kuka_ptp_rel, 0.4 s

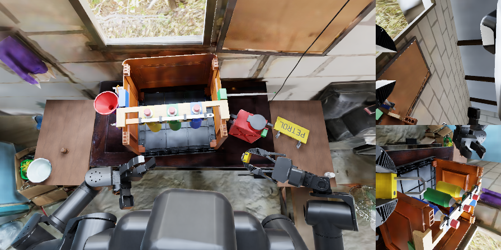R joints 50 -29 -43 -148 -20 8 71, 246 -216 288, 38 82 -44, 92 -29 25, 38. L joints 18 55 -22 -106 -61 -48 70, 236 150 293, 34 -66 67, -2 -71 -70, 44. Camera 150 -1 1049, 28 1 -96, 0 -100 -1

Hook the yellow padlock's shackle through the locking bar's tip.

R: PTP_REL {A1 -6.59, A2 5.57, A3 20.96, A4 -5.92, A5 3.87, A6 3.46, A7 -15.69}
R: GRIP(0.0)
L: PTP_REL {A1 -12.62, A2 -19.08, A3 -18.79, A4 12.64, A5 16.74, A6 -9.95, A7 -12.61}
L: GRIP(42.0)
